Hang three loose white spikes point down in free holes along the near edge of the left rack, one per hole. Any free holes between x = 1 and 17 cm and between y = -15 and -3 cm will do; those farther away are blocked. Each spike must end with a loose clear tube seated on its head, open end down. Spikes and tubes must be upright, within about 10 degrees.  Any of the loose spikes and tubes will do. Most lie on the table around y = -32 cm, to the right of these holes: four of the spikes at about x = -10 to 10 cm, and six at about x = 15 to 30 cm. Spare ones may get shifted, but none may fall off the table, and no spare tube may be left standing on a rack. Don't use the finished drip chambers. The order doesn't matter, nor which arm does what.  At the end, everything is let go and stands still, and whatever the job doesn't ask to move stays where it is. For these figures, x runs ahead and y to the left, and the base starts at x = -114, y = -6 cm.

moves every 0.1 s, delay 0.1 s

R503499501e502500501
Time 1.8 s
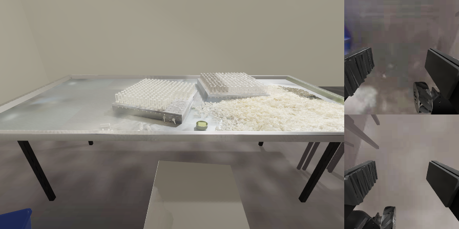C527 R601726308501594534600500498072e604632214 L386732285500595531600501497072e384626198 E500527

R513496506500502500500e509500504 L497499502
R525491512501505501500e517500508 L497499502
R538485519502507501500e526499511 L497499502
R548479525502508501500e534498515 L497500501
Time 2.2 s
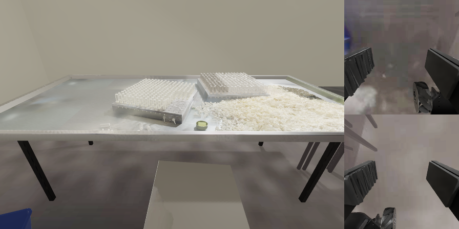C527 R608723311501594534600501493072e609631216 L387732285500595531600501498072e384626198 E500527

R555470530503509501500e540495518 L498500501
R559461535504510501500e545491520
R561451538505510502500e550486523
R560441542505510503500e553480526
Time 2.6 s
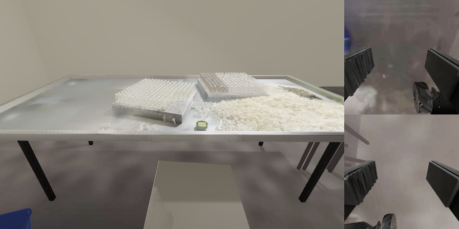C527 R634707325504592539597505477072e629627225 L387732285500595531600501497072e384626198 E500528

R556430543506509503500e555473529
R549420545507507504500e554466529
R541412543506505504500e552460531
R530405541506504504500e549453532
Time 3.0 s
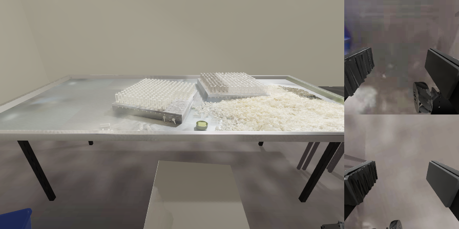C527 R652679341503590544594513467072e648616236 L386732285500595531600501497072e384626198 E500528

R518400537506502504500e545447531
R507398530505500504500e539442530
R495399524504498503500e533439529
R485402517503497502500e526436528
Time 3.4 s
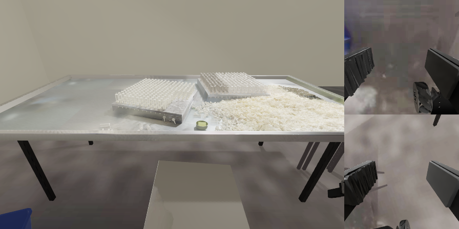C527 R657638354498586550591522466072e666594248 L386732285500595531600501497072e384626198 E500528

R476407510502496501500e519435526
R470415503500494500500e512436524
R466424497499494499500e506439521
R464433492498494499500e501443518
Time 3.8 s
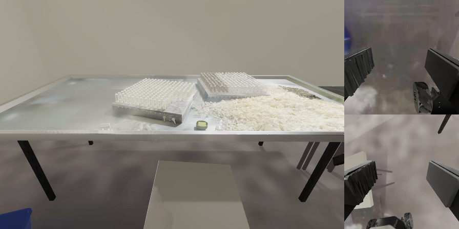C527 R644598356493586550593523472072e673565260 L386732285500595531600501497072e384626198 E500528

R464444488497494498500e497448515
R467455485497495497500e495455512
R471464485497495497500e494462509
R477469488498496498500e494469506
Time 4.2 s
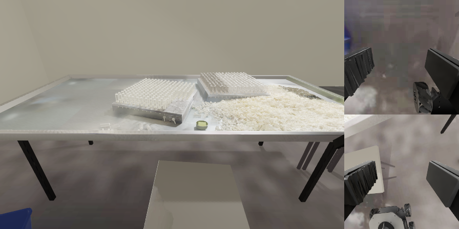C527 R631578350493589545596519478072e672546265 L386732285500595531600501497072e384626198 E500528

R483479491499497498500e495478504
R490488494e497488502
R496495498e499496501
R499498500
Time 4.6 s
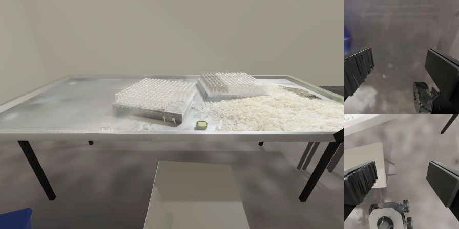C527 R626573348493590544597517480072e671539267 L386732285500595531600501497072e384626198 E500528

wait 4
B502495505
B505491509
B507487512
B509484513
B510483515
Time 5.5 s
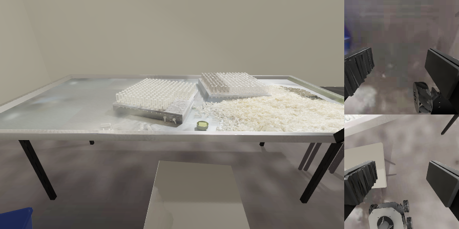C527 R626573348493590544597517481072e671539268 L387732285500595531600501498072e384626198 E500528

B510483515
B510483515
B509483515
B509483515
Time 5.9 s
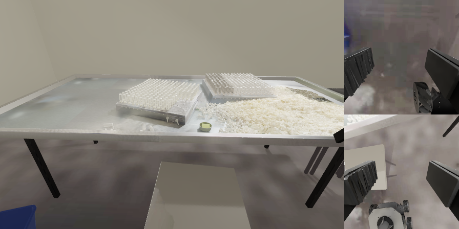C528 R631572343493590544597517482072e677538262 L392731278500595531600501498072e391624191 E500528

B509483515
B510483515
B510483515
B510483515
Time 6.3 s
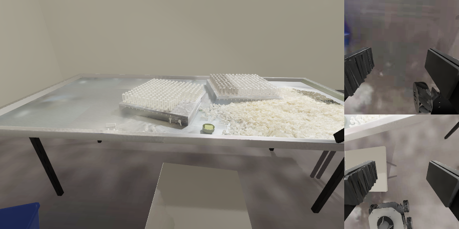C528 R630573344493590544597517481072e676539264 L391732280500595531600501498072e389626193 E500528

B510483515
B509483515
B509483515
B509483515
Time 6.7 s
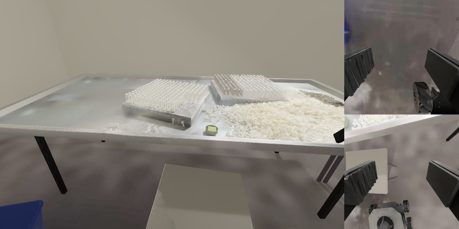C528 R630572343493590544597517480072e674538262 L390731282500595531600501497072e387625195 E500528

B510483515
B510484515
B510483514
B510483515
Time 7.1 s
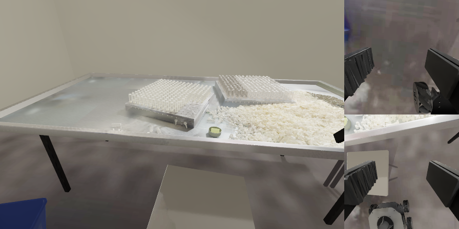C528 R630572346493590544597517481072e675538265 L390731283500595531600501498072e388624196 E500528

B509483515
B509483515
B509483515
B509483515
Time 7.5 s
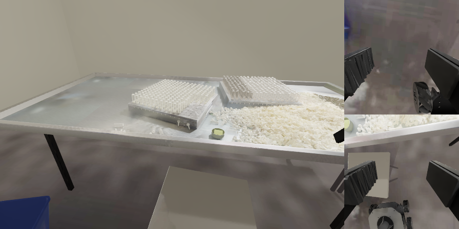C527 R627571346493590544597517482072e673537266 L389730281500595531600501499072e387623194 E500528

B510483515
B510483515
B510483515
B510483515
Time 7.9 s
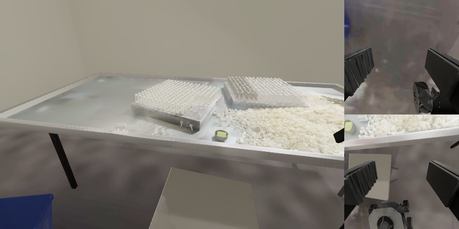C528 R628574343493590544597517482072e674540263 L390733278500595531600501498072e388627192 E500528

B509483515
B509483515
B509483515
B509483514
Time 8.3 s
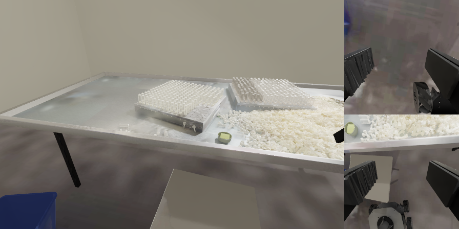C528 R627573345493590544597517481072e672539265 L388732282500595531600501498072e386626196 E500528

B509483514
B510483515
B510483515
B510483515
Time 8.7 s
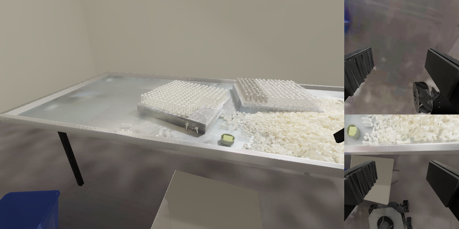C528 R629570345493590544597517481072e674537264 L390730282500595531600501497072e387623196 E500528

B509483515
B509483515
B509483515
B509483515
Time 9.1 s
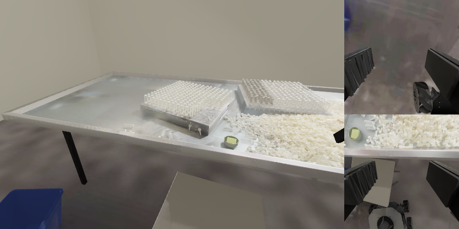C528 R628570343493590544597517481072e673536262 L388729279500595531600501498072e386623192 E500528

B509483515
B509483515
B510483515
B510483515
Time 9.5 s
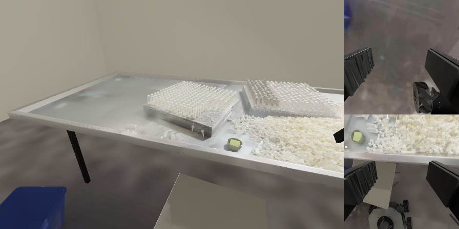C528 R632574350493590544597517481072e677540269 L393733286500595531600501498072e390627200 E500528

B510483515
B509483515
B509483514
B509483515
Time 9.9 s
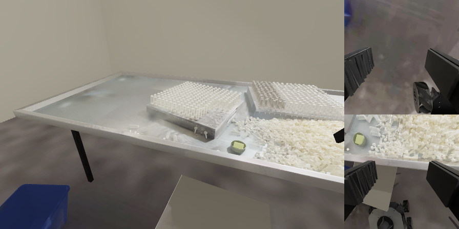C528 R629572345493590544597517481072e675539264 L390732281500595531600501498072e388625195 E500528

B509483515
B509483515
B509483515
B509483515
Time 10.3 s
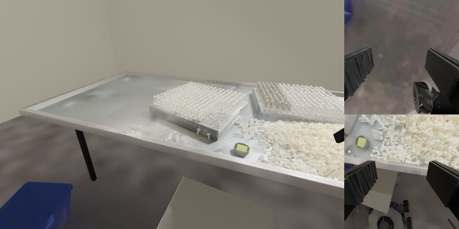C528 R632568345493590544597517481072e677534265 L393727281500595531600501498072e391621195 E500528

B509483515
B509483515
B509483515
B509483515
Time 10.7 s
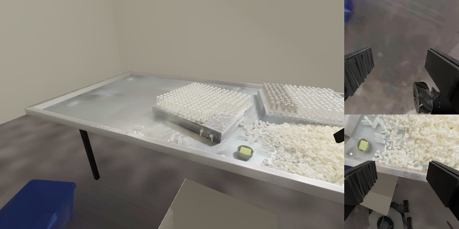C528 R628572344493590544597517481072e673538264 L389731281500595531600501498072e386624195 E500528

B510483515
B510483515
B510483515
B509483515
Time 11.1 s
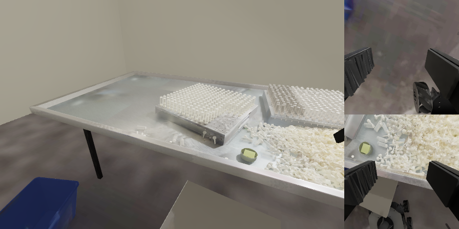C527 R630569349492590544597517483072e676535269 L391728282499595531600501499072e391622195 E500528

B509483515
B509483514
B509483514
B509483515
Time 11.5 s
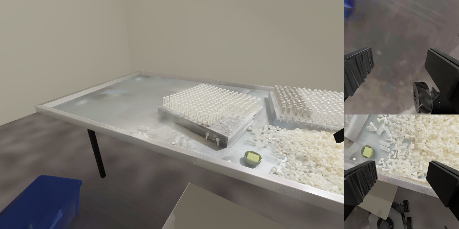C528 R630572344493590544597517480072e674538263 L390731283500595531600501497072e387624196 E500528

B509483515
B509483515
B509483515
B509483515
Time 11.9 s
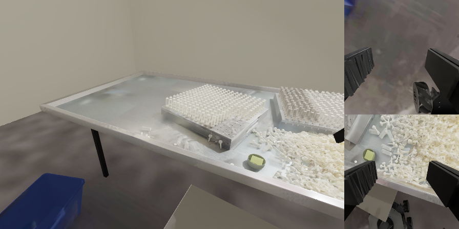C528 R628572345493590544597517481072e673538264 L389731281500595531600501498072e387624195 E500528

B509483515
B509483515
B509483515
B509483515
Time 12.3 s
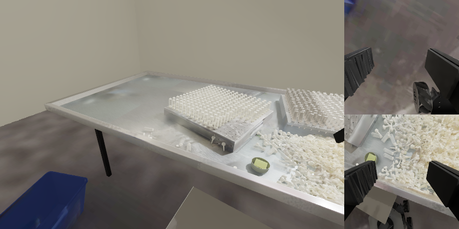C528 R627569347493590544597517481072e672536266 L388729284500595531600501498072e386622197 E500528

B509483515
B509483515
B509483515
B509483515
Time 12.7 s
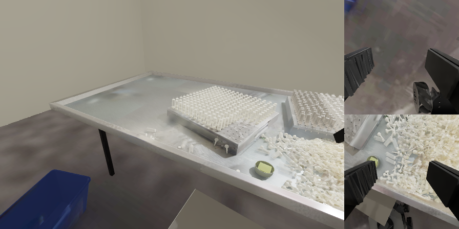C528 R628572346493590544597517482072e673538266 L389731281500595531600501499072e388624194 E500528

B509483515
B509483514
B509483514
B509483515
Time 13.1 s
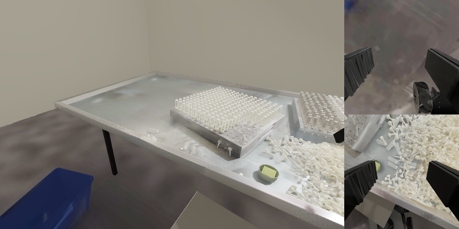C528 R627572348493590544597517482072e672538268 L388731283500595531600501498072e386625197 E500528

B509483515
B509483515
B509483515
B509483515
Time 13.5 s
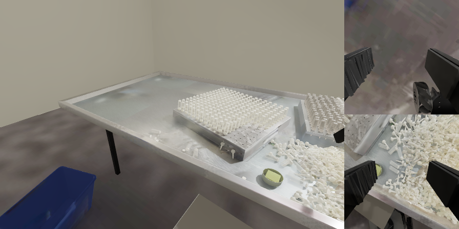C528 R628575346493590544597517480072e673541265 L389734284500595531600501497072e386628198 E500528

B509483515
B508483515
B508483515
B508483515
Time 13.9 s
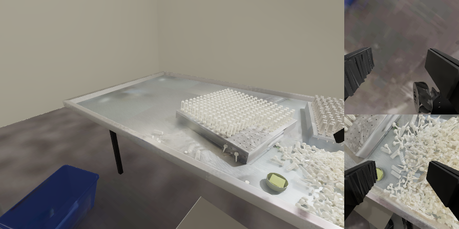C528 R630567345493590544597517481072e675533265 L391726281500595531600501498072e389620194 E500528

B509483515
B509483515
B509483515
B509483515
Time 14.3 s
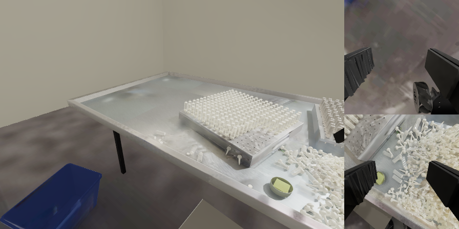C528 R629573345493590544597517481072e674539264 L390733281500595531600501498072e388626195 E500528

B509483515
B509483514
B509482514
B509482515
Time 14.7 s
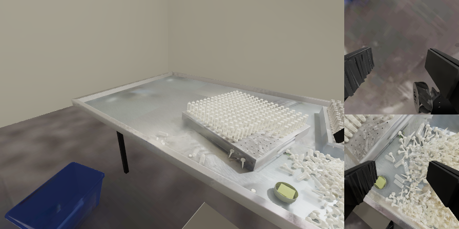C527 R629571344493590544597517480072e673537263 L389730283500595531600501497072e386624196 E500528

B509482515
B509483515
B509483515
B508483515
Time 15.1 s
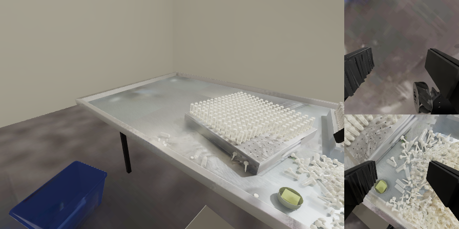C528 R628570347493590544597517481072e673537266 L389730283500595531600501498072e386623196 E500528

B508483515
B506487511
B504492506
hold
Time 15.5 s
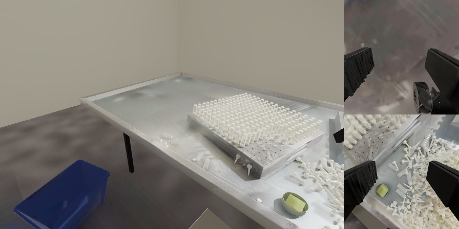C528 R627574343493590544597517480072e671540261 L387733281500595531600501497072e384627194 E500528

hold
hold
hold
E270567
E270567
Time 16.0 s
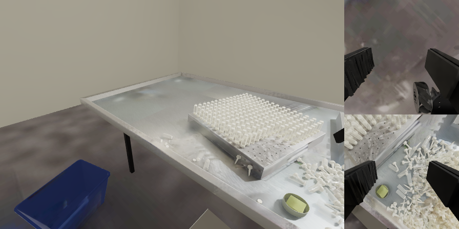C528 R627574342493590544597517480072e671540261 L387733281500595531600501497072e384627194 E489531

E312528
E382502
E454500
E492500
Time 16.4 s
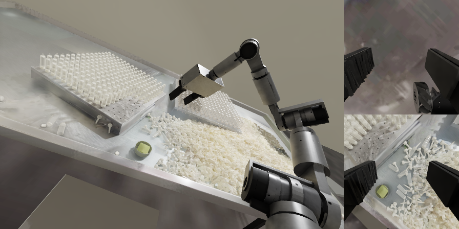C529 R537570400467590530587517546072e622536365 L390729201480595524579501561072e442623132 E455541

hold
hold
R499503497500498498500e498496500
R497509490500491491500e492486501
R496518482501483483500e482475502
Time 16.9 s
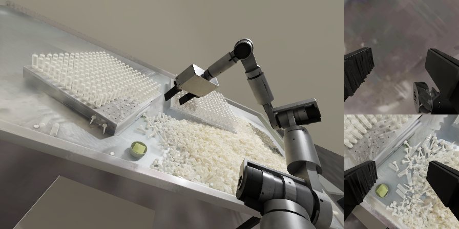C529 R532571400468591528585514551072e617534369 L391729198480595523578501563072e445623130 E454541

R494529472500476477500e472468502
R494538463498471472500e460466503
R496545457495467469500e448469504
R499550451492465469500e440476504
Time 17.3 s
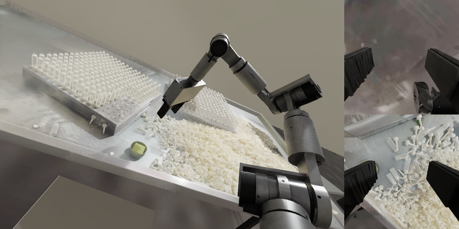C529 R530583387493598519559489580072e604522370 L391729198480595523578501563072e445623130 E454541

R504551448489465470500e436485503
R509548448486468472500e437495501
R512541453486473476500e444503500
R512531463488480482500e457506499
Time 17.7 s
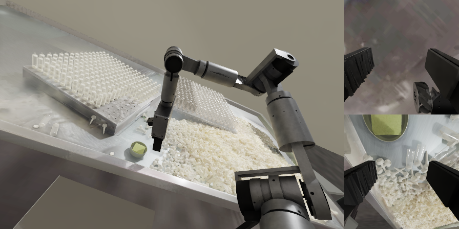C529 R533605363531595506503493600072e579517370 L391729197480595523578501563072e446623130 E454541

R508519478492488490500e474505499
R503507492497495496500e490503500
R501501498
hold
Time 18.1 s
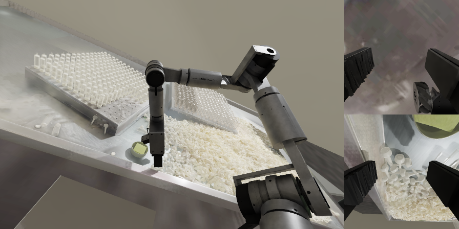C529 R535610357539592503492501600072e571518370 L391729197480595523578501563072e445623130 E454541

hold
hold
R501503499500501500460
R502505498500501500460
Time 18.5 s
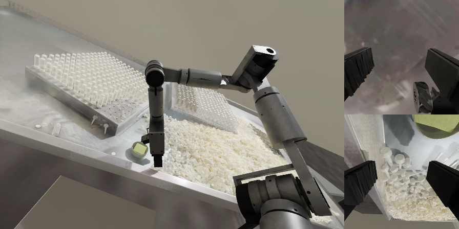C529 R535610357539592503492500600060e571518370 L391729198480595523578501563072e445623130 E454541

R503506498500500500481
R503506498500500500493
R503509499
R503513500
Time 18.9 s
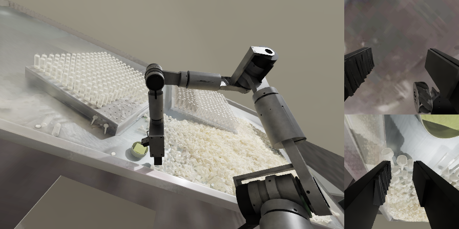C529 R536613356539592503493500600031e571519371 L391729197480595523578501563072e445623130 E454541

R503514500
R502509500
R502505500
R502505500
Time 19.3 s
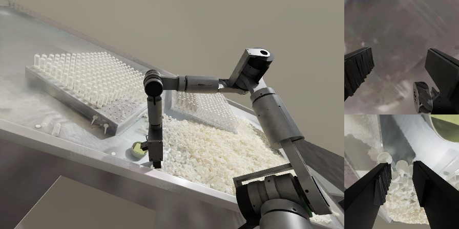C529 R537617356539592503493500600030e570520371 L391729197480595523578501563072e445623130 E454541

R501504500500500500481
R500501500500500500481
R500500500500500500493
R500500500500500500495
